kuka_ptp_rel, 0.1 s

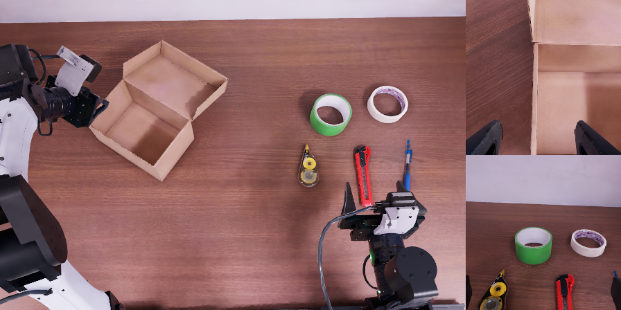R joints 5 0 4 -13 6 -1, 235 -241 175, 99 0 -16, 1 -100 3, 94. L joints 17 111 86 -40 30 45, 456 308 139, 50 -38 -78, -57 -82 3, 50. Camera 31 27 897, 36 -1 -93, -2 -100 0

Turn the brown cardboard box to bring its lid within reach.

L: PTP_REL {A1 0.10, A2 0.07, A3 0.10, A4 -0.02, A5 0.26, A6 0.07}
L: GRIP(49.5)
